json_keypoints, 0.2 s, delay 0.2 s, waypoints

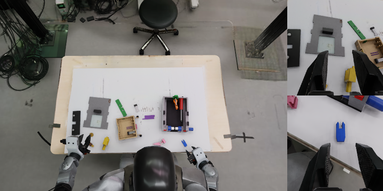R 114 -213 38, 67 36 -65, 48 -88 1, 32. L 173 297 174, 81 -19 -55, -9 -98 20, 31. Camera 65 38 1115, 31 -1 -95, -1 -100 1
{"right": {"points": [33.4, -256.6, 115.4, 101.4, -190.2, 37.7, 126.3, -235.6, 38.0]}, "left": {"points": [76.1, 319.9, 240.1, 171.1, 272.3, 178.8, 175.7, 322.0, 168.4]}}

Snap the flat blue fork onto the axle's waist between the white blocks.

{"right": {"points": [33.4, -256.3, 115.8, 100.8, -189.8, 37.5, 126.6, -236.2, 38.3]}, "left": {"points": [73.3, 307.9, 240.8, 165.2, 264.4, 172.2, 173.5, 314.0, 170.4]}}
